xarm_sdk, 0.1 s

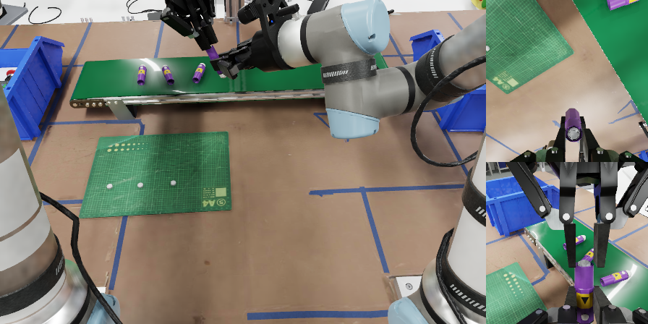R 494 38 203, 49 71 -50, 82 -57 0, 18. L 509 58 239, -28 -41 -87, 82 -57 0, 19. Camera -131 18 631, 65 -2 -76, -5 -100 -1
right.set_servo_cartesian([494.1, 38.5, 202.9, 179.4, -60.0, 56.0])
right.set_gripper_position(170)
left.set_servo_cartesian([508.5, 58.5, 239.0, -180.0, 29.9, 55.4])
left.set_gripper_position(181)

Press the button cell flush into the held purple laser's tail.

right.set_servo_cartesian([494.1, 38.5, 202.9, 179.4, -59.9, 55.9])
right.set_gripper_position(4)
left.set_servo_cartesian([511.6, 63.8, 243.7, -180.1, 29.8, 55.4])
left.set_gripper_position(241)
